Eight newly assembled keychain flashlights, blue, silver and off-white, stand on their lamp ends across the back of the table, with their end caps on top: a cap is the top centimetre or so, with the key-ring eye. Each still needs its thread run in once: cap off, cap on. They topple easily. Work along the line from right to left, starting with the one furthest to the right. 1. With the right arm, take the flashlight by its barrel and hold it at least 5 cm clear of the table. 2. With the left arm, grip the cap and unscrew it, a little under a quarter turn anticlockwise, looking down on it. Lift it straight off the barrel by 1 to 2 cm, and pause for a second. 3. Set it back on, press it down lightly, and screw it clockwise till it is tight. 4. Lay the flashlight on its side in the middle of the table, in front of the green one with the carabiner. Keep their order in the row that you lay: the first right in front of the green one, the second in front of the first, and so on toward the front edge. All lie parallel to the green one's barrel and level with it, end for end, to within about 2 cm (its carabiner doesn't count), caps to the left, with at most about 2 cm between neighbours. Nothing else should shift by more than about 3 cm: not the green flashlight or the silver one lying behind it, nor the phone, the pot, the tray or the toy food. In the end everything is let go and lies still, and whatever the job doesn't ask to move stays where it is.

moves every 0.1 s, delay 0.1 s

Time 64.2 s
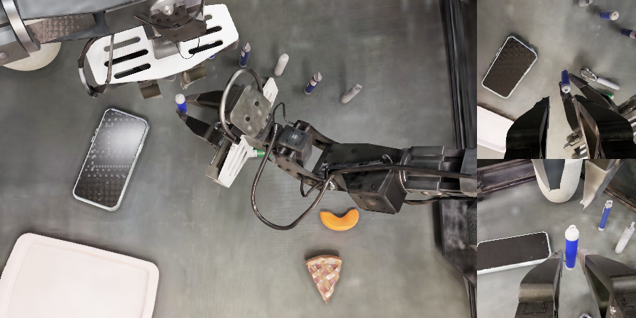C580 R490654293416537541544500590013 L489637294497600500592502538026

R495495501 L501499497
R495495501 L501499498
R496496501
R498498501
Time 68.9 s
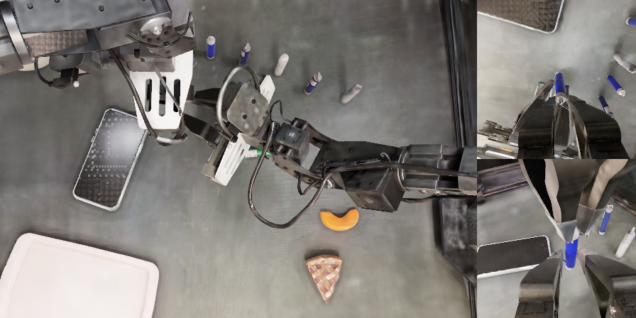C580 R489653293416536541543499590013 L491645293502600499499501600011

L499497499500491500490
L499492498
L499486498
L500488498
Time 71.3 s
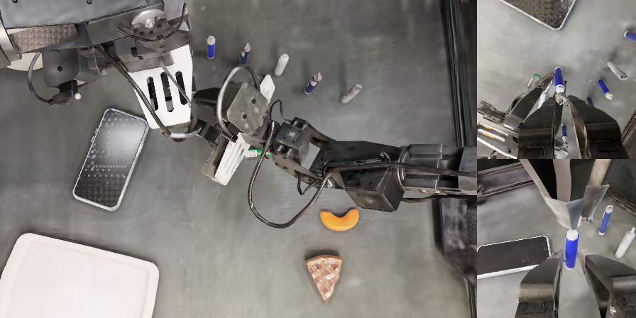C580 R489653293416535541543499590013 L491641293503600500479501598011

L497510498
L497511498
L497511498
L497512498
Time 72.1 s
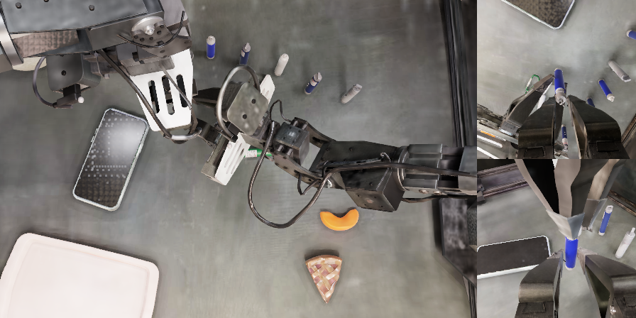C580 R489653293416535541543499590013 L491643293505600500479501598011

L496511498499500503490
L497510498499500503490
L497510499
L497510498
L498505499
L499503500
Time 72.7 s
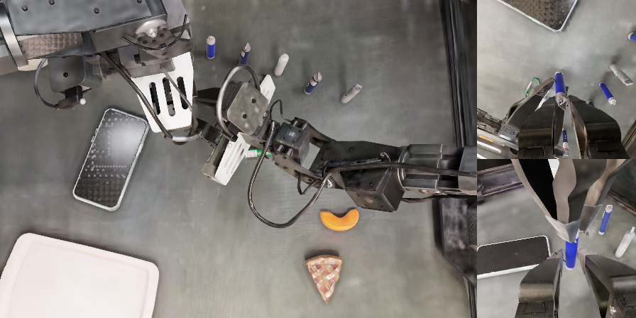C580 R489653293416536541544499590013 L491645293503600500478501598011

L499503499
L499503499
L499503499
L498503499
L499502499
L499502499500513501490
L498502499500525501490
L499502500501542500490
L500501500502554500490
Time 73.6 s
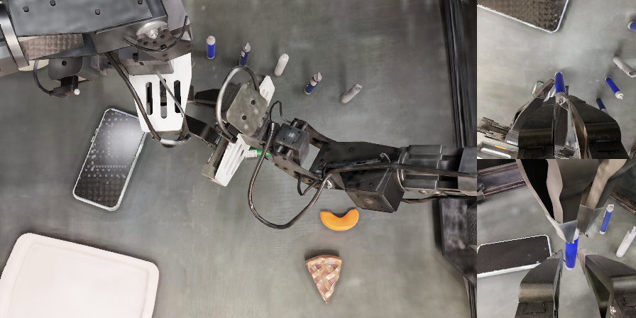C580 R489653293416536540543499590013 L490645293503600500500500600011

R501500502 L500501501502560500490
R500499503 L500501502503561500490
R500500502 L500501502503561500490
L500500502503561500490
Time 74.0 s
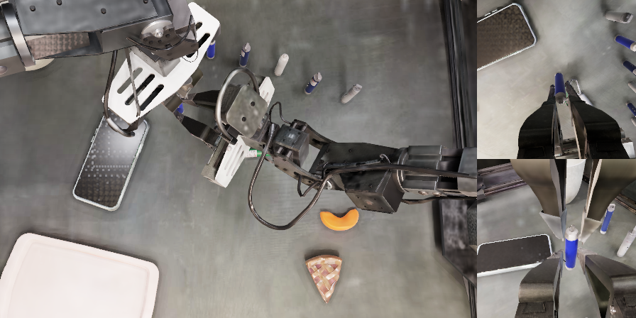C580 R489653293416536540543499590013 L490646292503600499569498572011

L500500502502548500490
R500498501 L501500502502535500490
L501499501501519500490
R500498501 L501500502501509501490
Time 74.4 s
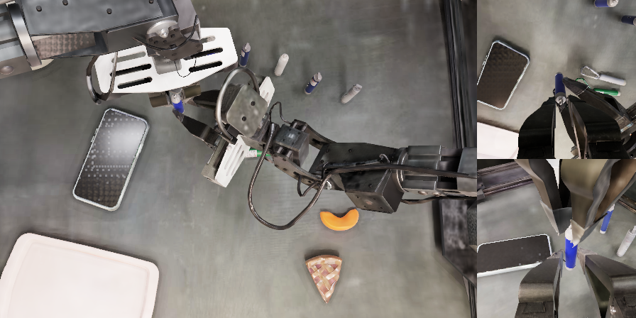C580 R489653293416536540543499590013 L490646292503600499597497525011

L501499502501503501490
R500498501 L500500502
L500500502
R499498500 L500500502
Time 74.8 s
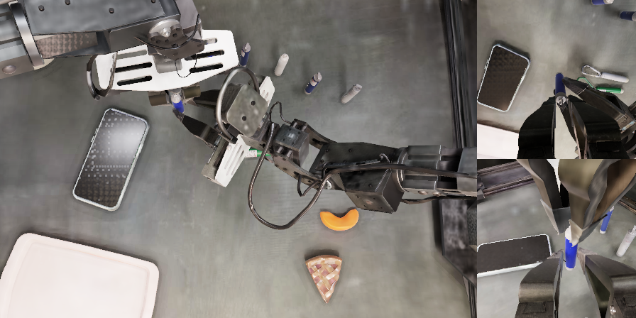C580 R489653293416536540543499590012 L490646292502600499598498522011

L500500502
L500500502
L501500502
L501499502501502500515
L501499502501502500515
L501500502501502500512
R499500498 L502498502
R500502498 L502495502
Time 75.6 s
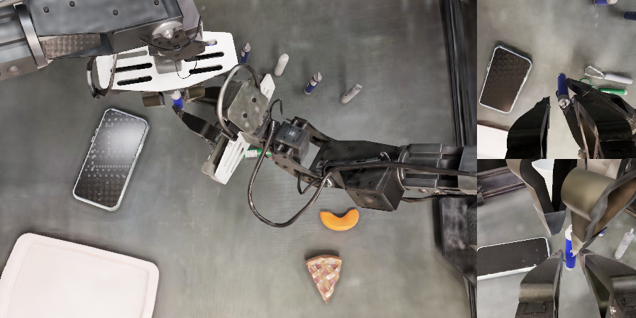C580 R489652294416535541544499590012 L489647293501600499598499521025

R501503498 L502496501
R501503498 L502496501
R500502498 L501488501
R501503498 L501481501
L489473500500498499500
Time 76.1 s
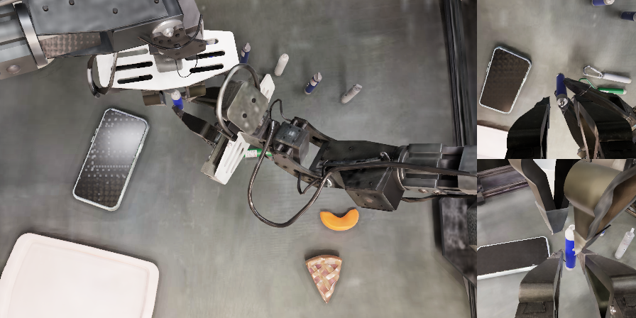C580 R489652294416535541544499590012 L490646293501600499598499520025

R500502498 L477468500500495500500
R500502498 L480472500501495499500
R505503496498498495490 L472483502500494500500
R510505493495495490490 L464489502500494501500
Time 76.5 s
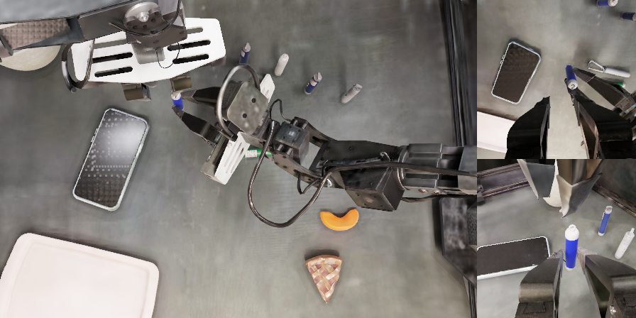C580 R489653293416536541543499590012 L485638292501600500597499522025

R513506492495494489490 L461490502500493501500
R516507494495495488490 L460491502500493501500
R518509496494496486490 L458491501501493501500
R517508496494496487490 L460492502500493501500
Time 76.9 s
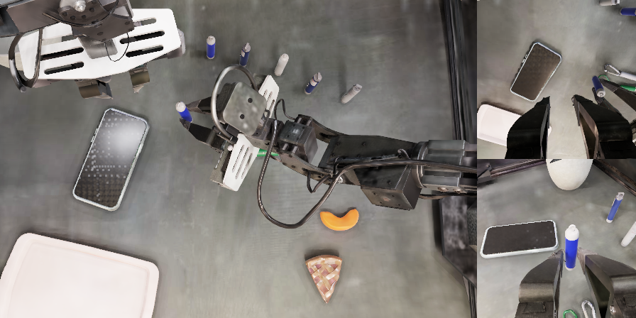C580 R492654289419549532536500593012 L472634292500600500596501528025

R517507496495495486490 L459492501500493501500
R516507496495495486490 L457493501500493501500
R514505497496495487490 L460494500500493501500
R514504496496494486490 L474496501500495501500
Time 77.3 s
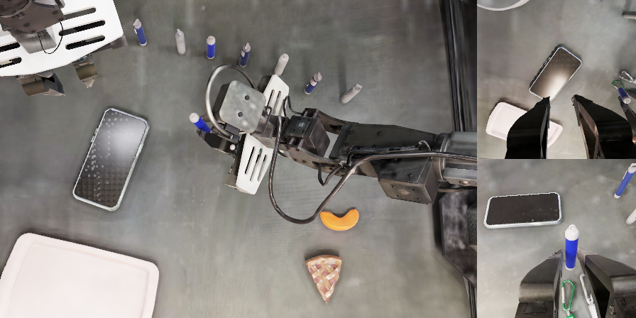C580 R498657286427564522530500595012 L459631292500600500594500534025

R516504495495494483490 L487500501500497502500
R518505494495493481490 L494503500
R518505494496493480490 L496503500
R518505493496493480490 L496502499
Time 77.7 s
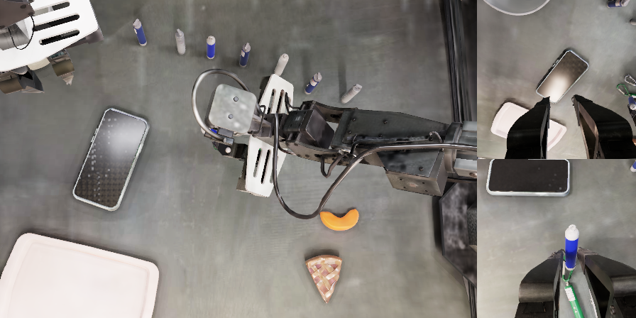C580 R504660282441580512521500598012 L455630292499600501593500536025

R518504494497494480490 L496503499
R517504494497494480490 L497502500
R517506494497494479490 L498501500
R517510493497494478490
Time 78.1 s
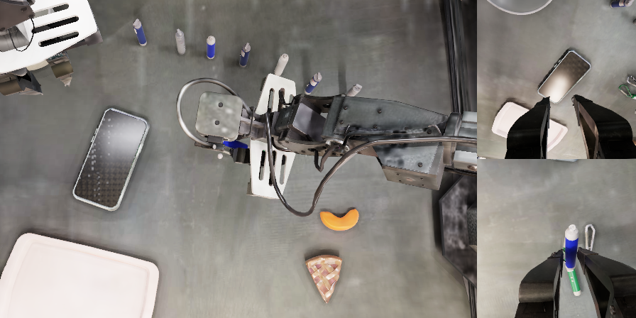C580 R510660280461592505512500599012 L455631292498600501593502537025

R517511491498493478490
R515511489498493478490
R515511489498493478490
R514512490499494477490
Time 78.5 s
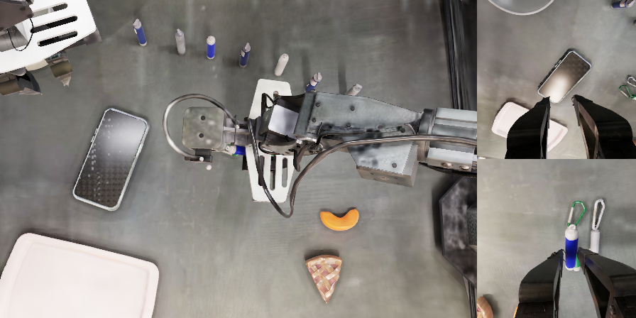C580 R516663277485599501504500600012 L455631292498600501593502537025

R513513492499494477490
R511514493499495478490
R509513495499496480490
R507511496500497484490
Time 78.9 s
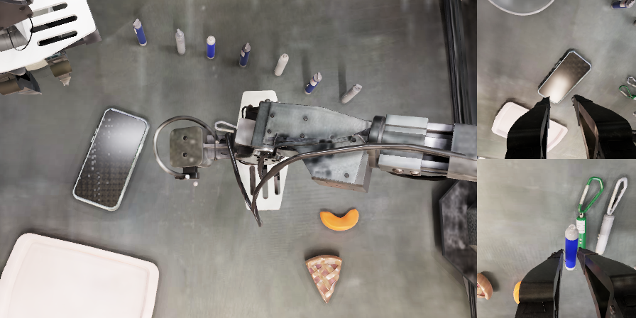C580 R520666274510599500497501600012 L454631292498600501593502537025

R505510497500497488490
R503511498500498489490
R502511499500498490490
R503511498500498490490
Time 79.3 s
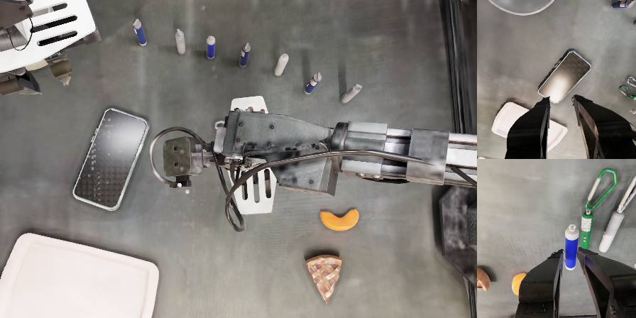C580 R522669274524597501494501600012 L454631292498600501593502538025

R503510498500499491490
R502507499500499494490
R501505499500500497490
R501503499
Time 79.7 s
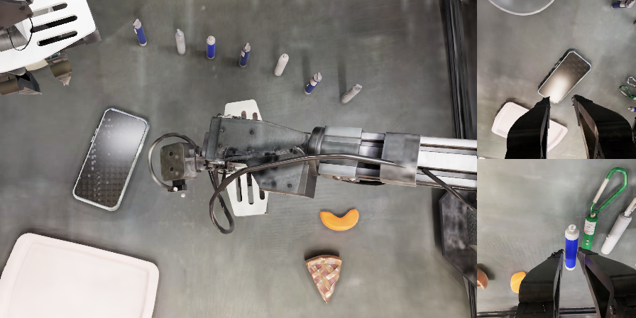C580 R522671274532595501493501600012 L454631292498600501593502538025

R501503499
R501503499
R501503499
R500502499
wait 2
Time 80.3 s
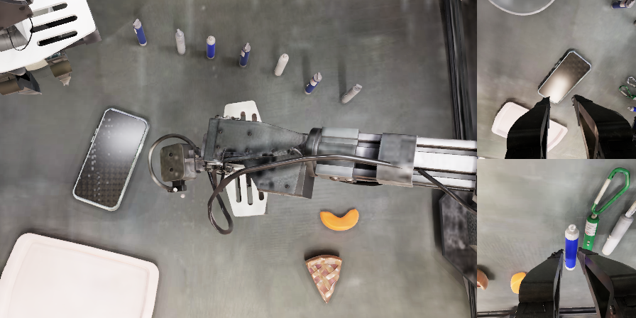C580 R522671274533595501493501600012 L454631292498600501593502538025

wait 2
R502503500
R504505500
R505505501
R507506500
R509506501500499500490
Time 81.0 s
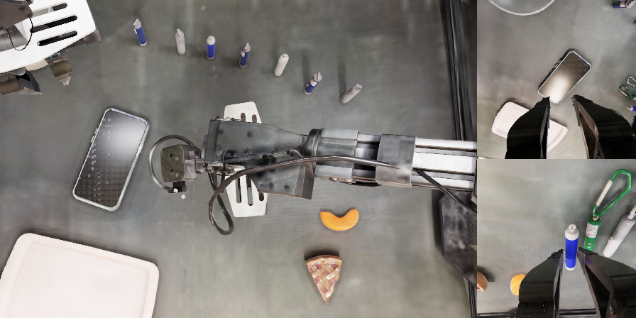C580 R523672273532595501493501600012 L454631292498600501593502538025

R508505501
R508504502
R508503502
R507501502
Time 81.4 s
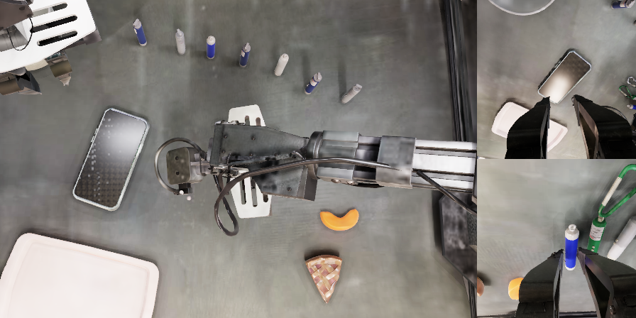C580 R525675273533594502492501600012 L454631292498600501593502538025

R507500502
R507501503
R506500504
R504500503
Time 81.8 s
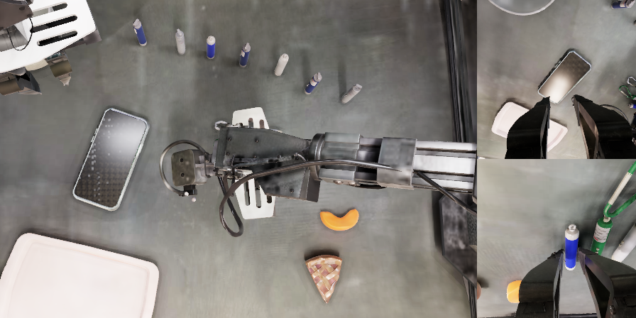C580 R526677273533594502492501600012 L454631292498600501593502538025

R504503503
R500500500
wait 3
R496494500
R491487500
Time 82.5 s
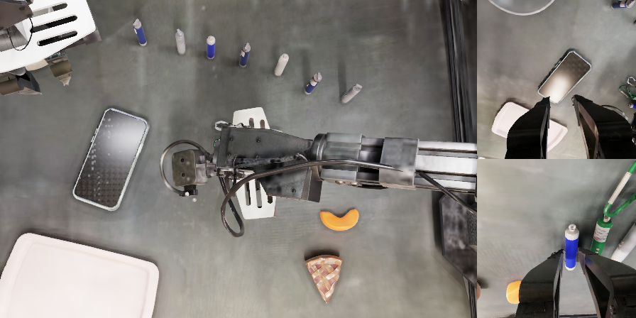C580 R526677273532595502492501600012 L454631292498600501593502538025

R492493499
R495501499
R497507499
R498506499
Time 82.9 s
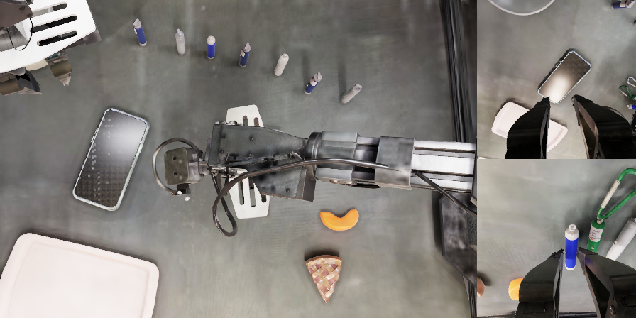C580 R524675273532595502492501600012 L454631292498600501593502538025

R499504499
R499502499
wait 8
R500501500500499501514
R501502500500499500506
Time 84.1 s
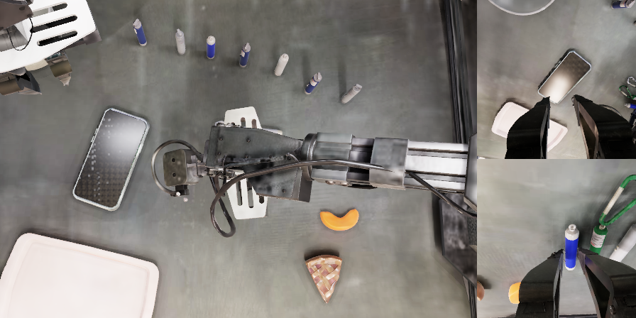C580 R523676273532595502492501600013 L454631292498600501593502538025

R500491500501500506500
R501480500502501512500
R501474501503501519500
R502475501503502523500
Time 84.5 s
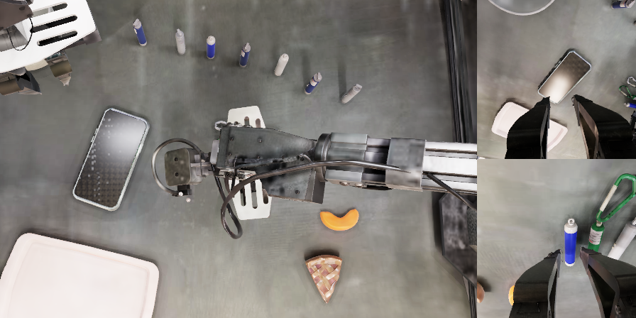C580 R522674273523597503492499600018 L454631292498600501593502538025

R504479503503503524500
R507482505502504523500
R511484508502506523500
R514487511503507523500
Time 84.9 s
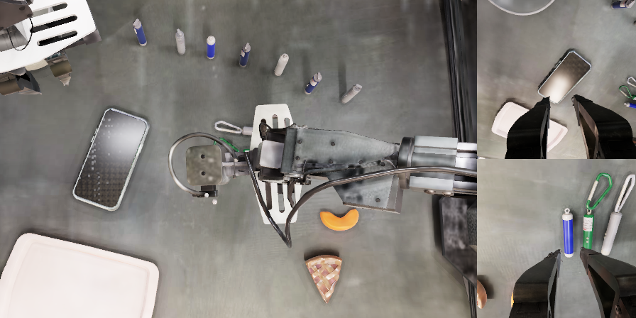C580 R523667272496600506494494600018 L454631292498600501593502538025

R517491512503508523500
R519495512503508522500
R521499513503509522500
R522501513503509522500
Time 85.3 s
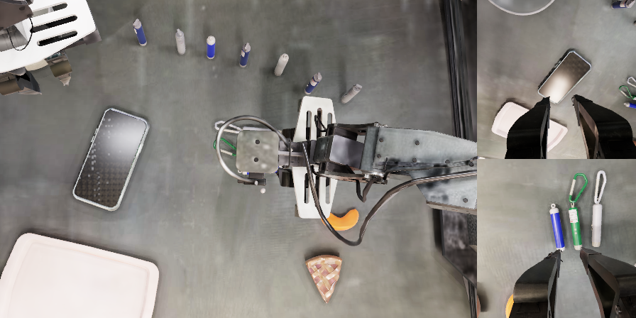C580 R527663275469594510504491599018 L454631292498600501593502538025

R523502514503510522500
R523504514503510521500
R524504514503511521500
R525505514504511520500
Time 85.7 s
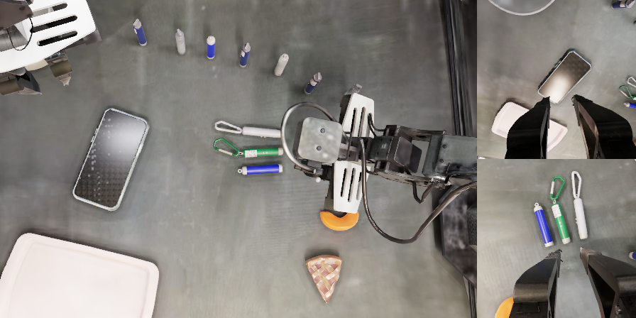C580 R534663279446582518517490598018 L454631292498600501593502538025

R527505515504511520500
R529505515504512520500
R530505515504512519500
R532506515505512518500
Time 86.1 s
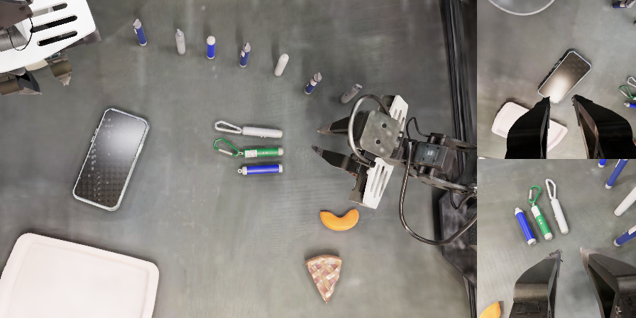C580 R541663284430565529532492594018 L454631292498600501593502538025

R536508517504514517500
R538509517504515515500
R529507511502511510500
R527507508501510506500
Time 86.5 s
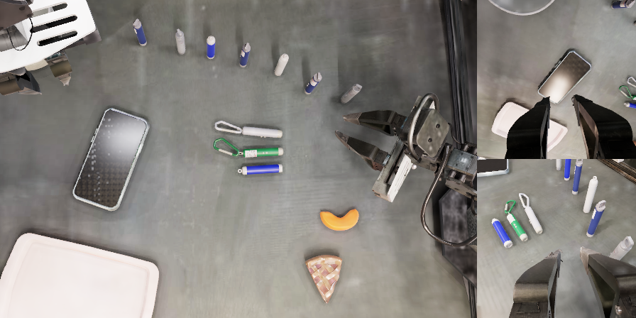C580 R550663289423548542546495589018 L454631292498600501593502538025

R526508507501509504500
R526508508501509504500
R524507507500508503500
R521507505500507502500
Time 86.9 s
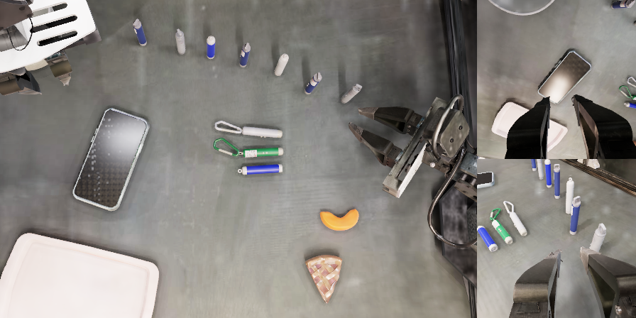C580 R556663293424538552555498583018 L454631292498600501593502538025

R516506501499504500500
R515506500499504500500
R516506500499504499500
R517506500499504499500
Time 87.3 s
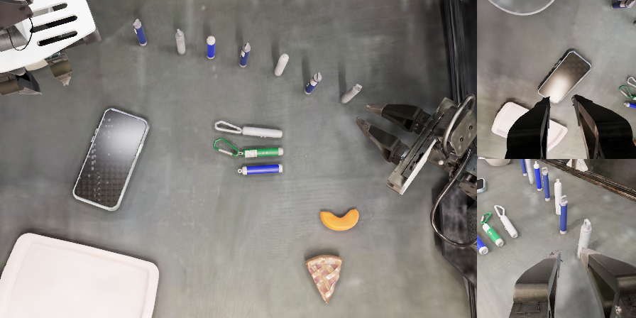C580 R559663295425535556559499581018 L454631292498600501593502538025

R517506501499505499500
R517506501499505500500
R514505499498503499500
R511505498498502498500
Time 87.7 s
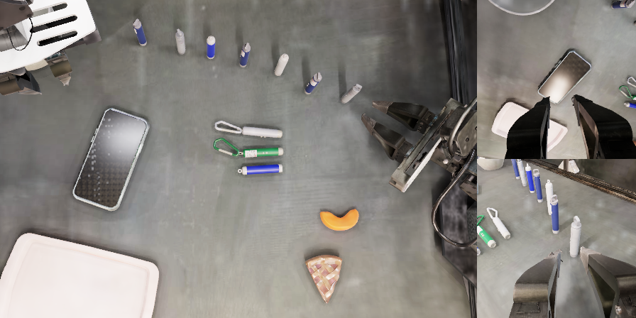C580 R561664296426532559562499578018 L454631292498600501593502538025

R510505497498502498500
R509504495498501498500
R508504495498500498500
R508504495498500497500
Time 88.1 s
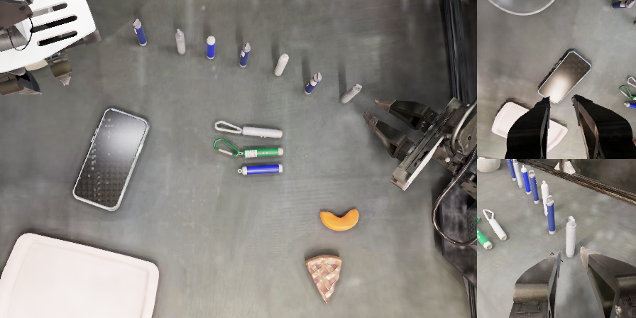C580 R562664297427532560564499577018 L454631292498600501593502538025

R507504497
R505502499
R503500500
hold
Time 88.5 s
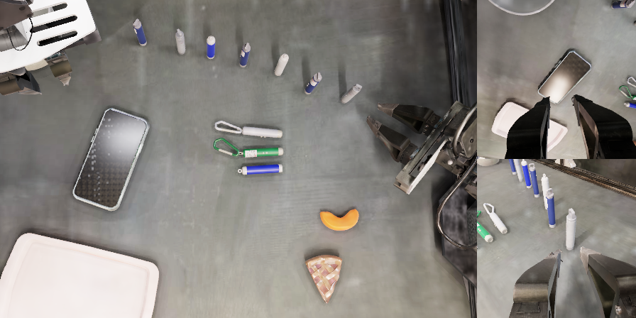C580 R564665295428535560563500577018 L454631292498600501593502538025

hold
hold
hold
hold
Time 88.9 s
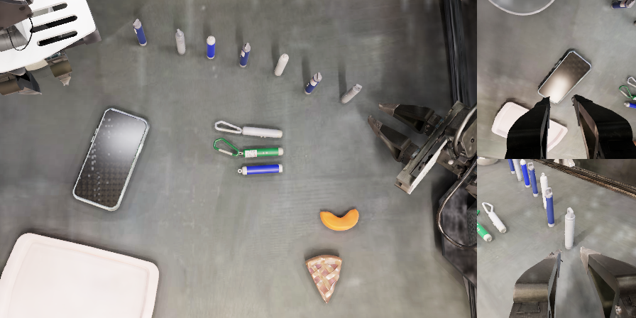C580 R564665295428535560564499577018 L454631292498600501593502538025

hold
hold
R491500509500500500514
R484499516500500500514
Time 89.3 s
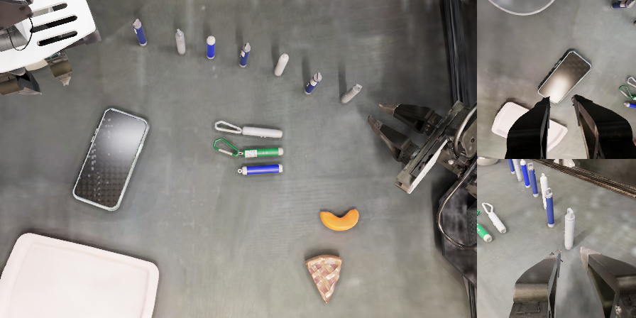C580 R564665296428535560564499577021 L454631292498600501593502538025

R483497517501500501508
R484501516
R484503514
R487506513
